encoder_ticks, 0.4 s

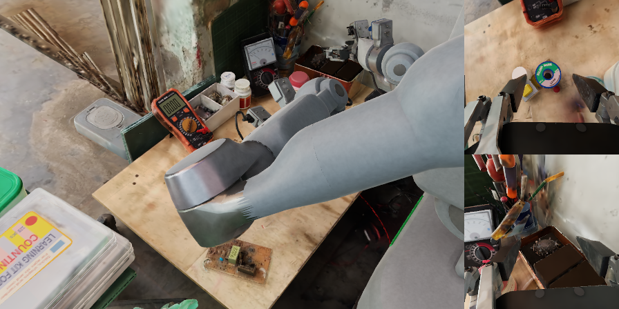R joints -87 73 26 113 28 -14 40, 441 -385 164, 79 -46 -41, -51 -86 0, 81. L joints 11 -59 68 -106 -101 15 -80, 432 64 87, 55 11 -83, -21 -94 -26, 66. Camera 17 611 864, 42 -52 -75, -78 -62 -1
1062,2884,2348,3331,2365,1887,2508,81,2175,1372,2820,844,897,2222,1136,66

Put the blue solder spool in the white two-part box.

1062,2884,2348,3331,2365,1887,2508,81,2190,1359,2836,908,925,2215,1183,67
